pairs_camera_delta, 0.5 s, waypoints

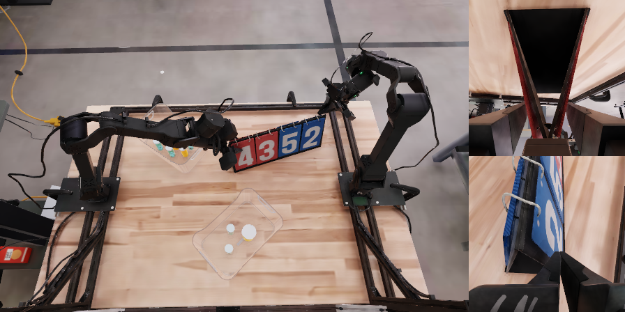R 319 -161 983, -65 53 54, -36 -84 40, 0. L 10 -38 929, 73 10 68, -29 -86 43, 42. Camera 931, -1 -45 -90

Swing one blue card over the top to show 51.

R: position x=+5 y=+12 z=-4 rotation rx=+3.6 ry=+1.0 rz=-9.6 | L: position x=+0 y=+0 z=+0 grip=-42
